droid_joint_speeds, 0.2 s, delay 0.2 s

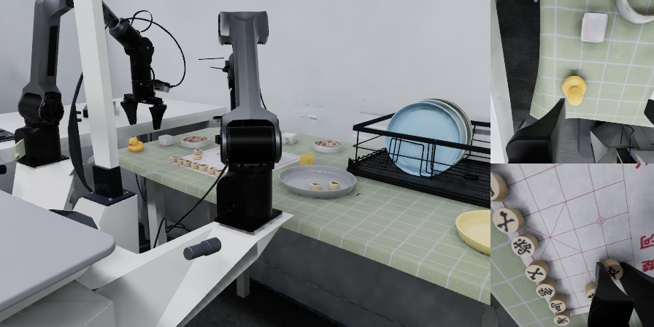R joints 39 133 -94 -1 54 -25, 356 -32 19, 0 1 -100, 89 -46 0, 24. L joints 3 104 -61 -1 51 0, 324 301 91, 0 0 -100, -4 -100 0, 99. Camera -567 -676 372, 79 54 -30, 57 -82 0

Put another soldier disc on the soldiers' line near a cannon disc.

[-0.02, 0.02, -0.04, 0.05, 0.04, -0.04, 0.87, 0.00, 0.00, 0.00, 0.00, 0.00, 0.00, 0.00]
